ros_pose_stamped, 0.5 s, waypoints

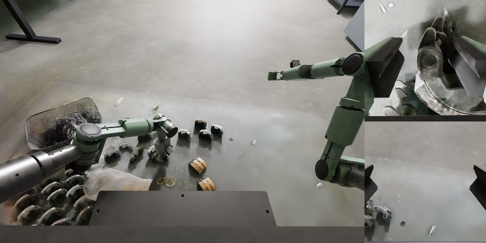R 736 -420 467, 74 2 -67, 2 -100 -1, 75. L 590 102 27, 0 0 -100, -82 57 0, 42. Base. Camera 107 0 928, 64 0 -77, 0 -100 0
right_pose: {position: {x: 0.7364, y: -0.4196, z: 0.4668}, orientation: {x: -0.913, y: -0.005, z: -0.408, w: 0.009}}
right_gripper: {position: 0.0754}
left_pose: {position: {x: 0.5900, y: 0.1024, z: 0.0273}, orientation: {x: -0.466, y: 0.885, z: 0.000, w: 0.001}}
left_gripper: {position: 0.0421}
base: {forward: 0.0000, left: 0.0000, turn_left: 0.000}

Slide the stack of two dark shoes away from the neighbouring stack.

right_pose: {position: {x: 0.7366, y: -0.4197, z: 0.4667}, orientation: {x: -0.913, y: -0.005, z: -0.408, w: 0.009}}
left_pose: {position: {x: 0.5875, y: 0.0991, z: 0.0269}, orientation: {x: -0.466, y: 0.885, z: 0.000, w: -0.001}}
left_gripper: {position: 0.0399}
